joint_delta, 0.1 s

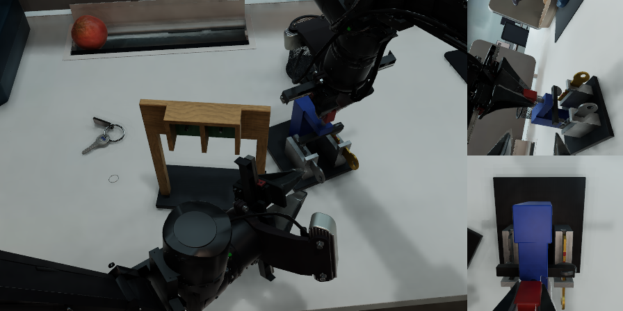R joints 22 113 104 -68 1 3, 402 -144 129, 19 6 -98, 33 -94 1, 16. L joints -62 95 35 53 -14 70, 258 -74 151, 67 -73 -15, -36 -13 -92, 31. Camera -34 28 611, 60 -5 -80, -8 -100 0

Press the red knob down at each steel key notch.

R500510517491500501484 L500500500500500500501
